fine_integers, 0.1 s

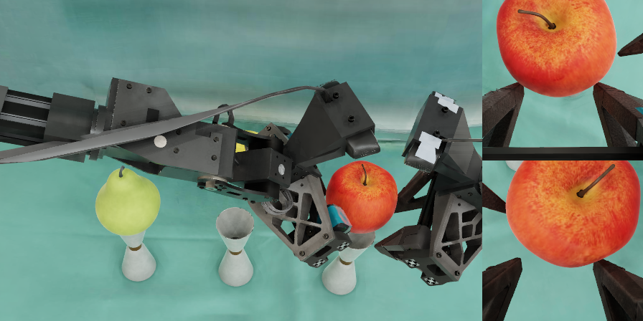R 79 -171 148, 27 59 -76, 92 -38 3, 54. L 90 -105 157, 27 -59 -76, -92 -39 -3, 53. Camera -295 -19 715, 63 2 -78, 4 -100 0
7915,-17104,14759,-21935,-14887,-8353,5358,8993,-10463,15691,22008,-14816,8378,5292

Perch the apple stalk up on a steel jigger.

7062,-17210,14241,-21744,-15264,-8409,5410,7996,-10361,14498,22079,-14922,8313,5444
